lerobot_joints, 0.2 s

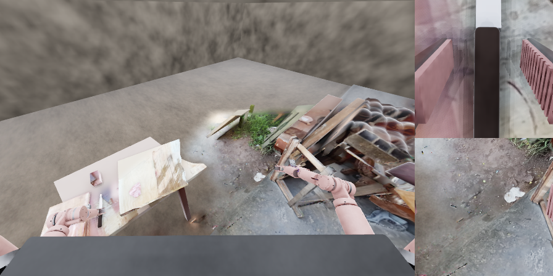R joints -102 84 116 -97 30 45 -16, 575 -462 188, 73 -1 -68, 0 -100 2, 81. L joints -78 -103 60 -82 0 44 -9, 360 633 21, 38 18 -91, 45 -90 0, 46. Torso joints 325. Base. Camera 57 1 909, 73 0 -68, -1 -100 0
{"right_j1.pos": -101.7, "right_j2.pos": 84.1, "right_j3.pos": 116.5, "right_j4.pos": -97.5, "right_j5.pos": 30.1, "right_j6.pos": 45.2, "right_j7.pos": -16.4, "right_grip.pos": 100, "left_j1.pos": -78.3, "left_j2.pos": -103.5, "left_j3.pos": 59.8, "left_j4.pos": -82.4, "left_j5.pos": 0.2, "left_j6.pos": 43.6, "left_j7.pos": -8.7, "left_grip.pos": 56, "t1.pos": 324.9, "forward.pos": 0.0, "left.pos": 0.0, "turn_left.pos": 0.0}

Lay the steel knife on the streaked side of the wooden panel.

{"right_j1.pos": -101.7, "right_j2.pos": 84.1, "right_j3.pos": 116.5, "right_j4.pos": -97.5, "right_j5.pos": 30.1, "right_j6.pos": 45.2, "right_j7.pos": -16.4, "right_grip.pos": 100, "left_j1.pos": -78.2, "left_j2.pos": -103.5, "left_j3.pos": 59.8, "left_j4.pos": -82.4, "left_j5.pos": 0.2, "left_j6.pos": 43.6, "left_j7.pos": -8.7, "left_grip.pos": 52, "t1.pos": 324.9, "forward.pos": 0.0, "left.pos": 0.0, "turn_left.pos": 0.0}
